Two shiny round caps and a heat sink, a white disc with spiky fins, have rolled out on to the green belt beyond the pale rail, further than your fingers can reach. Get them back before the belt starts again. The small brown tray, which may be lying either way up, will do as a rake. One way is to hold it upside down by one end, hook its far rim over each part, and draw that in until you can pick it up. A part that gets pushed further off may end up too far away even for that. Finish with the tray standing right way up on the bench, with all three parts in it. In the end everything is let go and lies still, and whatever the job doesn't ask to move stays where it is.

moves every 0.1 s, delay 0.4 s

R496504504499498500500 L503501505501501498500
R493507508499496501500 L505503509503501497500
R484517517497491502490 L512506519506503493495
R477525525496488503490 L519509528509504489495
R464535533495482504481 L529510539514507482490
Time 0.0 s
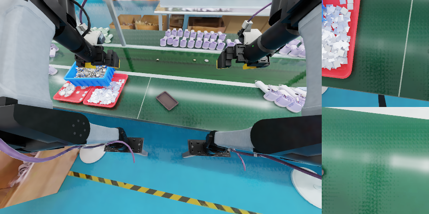C560 R570568338502590544600500496093 L436566344502589546600499498093

R456540538496478505486 L537509548519509478493
R447544537496475506480 L545508552522512474489
R443546536496474507487 L551503553525514472492
R439548529496474507481 L554498547526517470488
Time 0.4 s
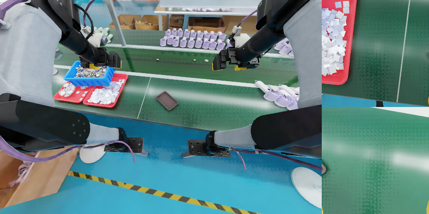C560 R563578344495593536600502508074 L439572351510586550599491495084

R437549524496474508487 L555495540527518469492
R438550516496476508481 L553491530526520471489
R440550511495477508487 L552488521525521472492
R447549505493480507488 L546483514523520476491
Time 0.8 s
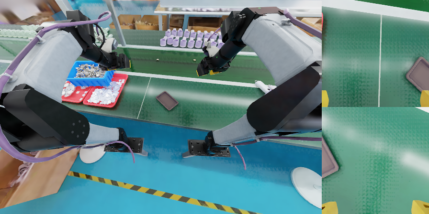C560 R548592352485595526595507530053 L450579362532575559595473483072

R453547501492482506494 L541482508520519479495
R465541497492487504500 L532482504516516483500
R474535495492490503500 L525484501512513487500
R483525494493494503500 L517486499509510491500
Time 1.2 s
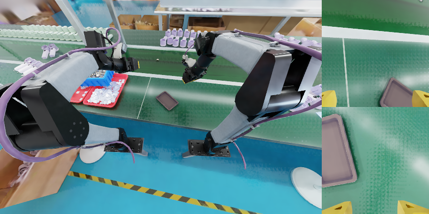C560 R529612355476596512584515552030 L464584368559550563580454462058

R488519494494496503500 L513488498506507494500
R492511494495497503500 L510492498504506495500
R493507494496497503500 L509495497502505496500
R493505494496497503500 L508496497502505496500
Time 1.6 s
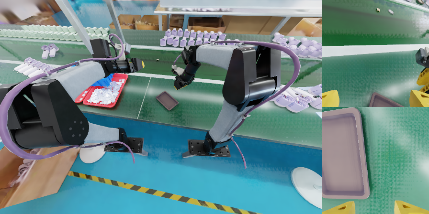C560 R522621354475597504580518557029 L469582369568538562572451451057

R493504494496498503500 L508497497501504497500
R493504494496498503500 L507498498501504497500
R493504495496498503500 L505498498500502498500
R494503495497498503500 L502499499
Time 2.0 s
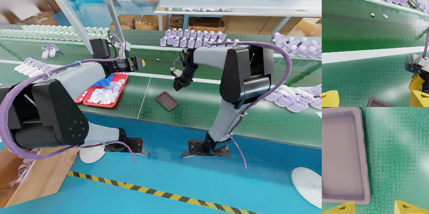C560 R522623354475597502579519558029 L470580369570535562570451448057

R497501496498498502500
R498499498
hold
hold
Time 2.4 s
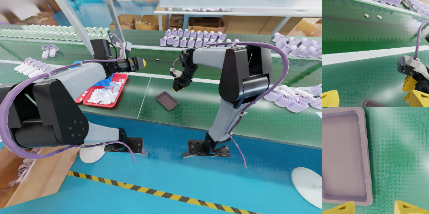C560 R521624353473596500578522558029 L471579369573533560567450446057

hold
hold
R499504499499500499500
R498509498497499499500
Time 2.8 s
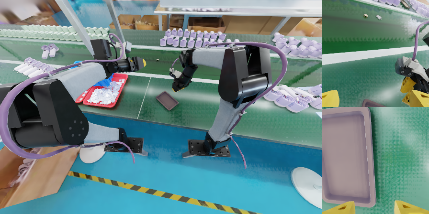C560 R520624353472596499577523559029 L472579369573533560567450446057

R494521496494497498500
R491530495492495497500
R489533495492494497500
R489530497493494497500
R491522501495495498500
R493516503497497498500
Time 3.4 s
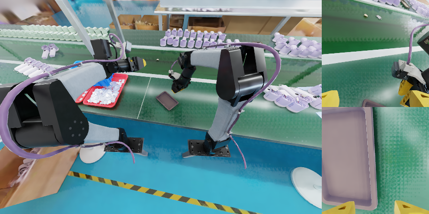C560 R519630351474596493576525560029 L472579369573533560567450446057

R496512503498498499500
R497510503498499499500
R498507504
R499507505499500499500
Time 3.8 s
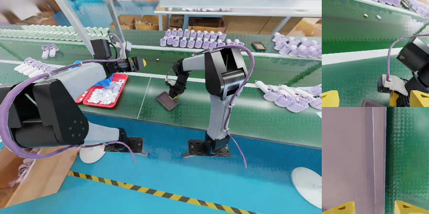C560 R516640348478596482573529561029 L472579369573533560567450446057

R499507503
R499506503
R500507502
R500507502
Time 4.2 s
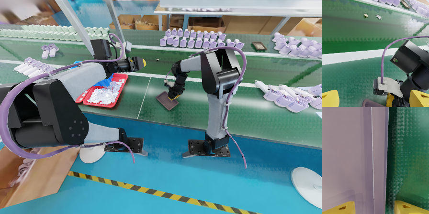C560 R515642348478595480573530561029 L472579369573533560567450446057

R500507502
R500507502
R500507502
R500507502
R500506502500500499472
R500507502500500499472
R500505503501500499490
R500504503501500499493
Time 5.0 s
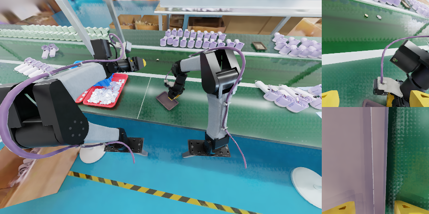C560 R515642348478595479573530561029 L471579369573533560567450446057

R500503503501500499492
R500503503501500499492
R500503503
R500503502
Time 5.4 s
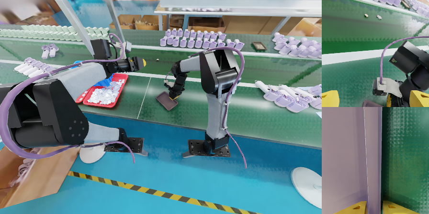C560 R515643348478595479573530561009 L471579369573533560567450446057

R500498502
R500493502
R500483501
R500473501
R500460505504498502492
R500451507506497504492
R498443517513493510492
R494435526520490515492
R491428541531486521492
R490426553539483525492
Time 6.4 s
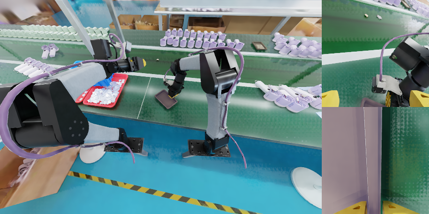C560 R513639351478596481572529564009 L471579369573533560567450446057

R490423560546480526492
R488419564551478526492
R489420557549479522492
R491421550547481519492
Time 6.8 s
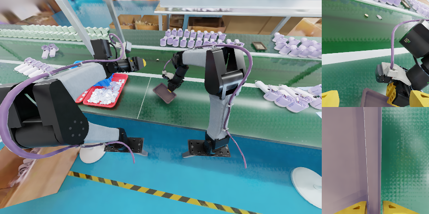C560 R511626362462593499557524579009 L471579369573533560567450446057

R493429538540485515492
R496435530534489512492
R498444519525493509492
R500452512519496507492
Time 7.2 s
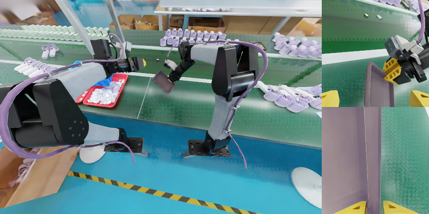C560 R508616375446581520540505591009 L471580369573533560567450446057

R501458508514498506492
R502460506512499505492
R503461505511499505492
R503461505511500505492
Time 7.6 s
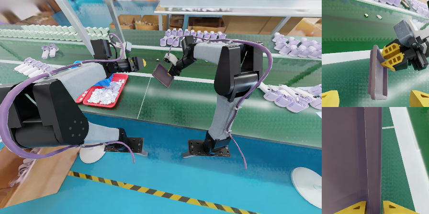C560 R506610382438573529532490594009 L471580369573533560567450446057

R503464505510500504492
R501473504508500503492
R500486502504500501492
R499497502
